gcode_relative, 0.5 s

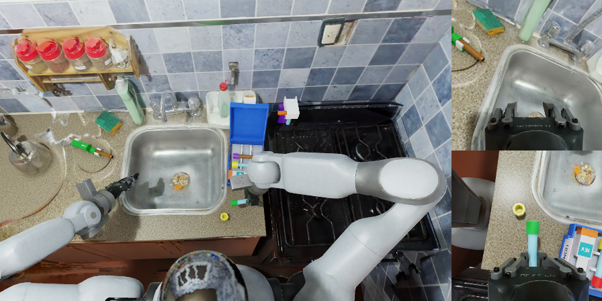R 324 -105 83, 0 13 -99, 99 15 2, 16. L 433 322 92, 70 -20 -69, 14 -91 40, 48. Camera 21 -42 1143, 43 1 -90, -3 -100 -2

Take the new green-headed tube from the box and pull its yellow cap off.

T1 G91 G1 X3.5 Y-3.9 Z-54.1 A-4.1 B0.3 C1.6 S0.0
T2 G91 G1 X36.7 Y54.1 Z-2.8 A-0.3 B8.9 C11.2 S47.7
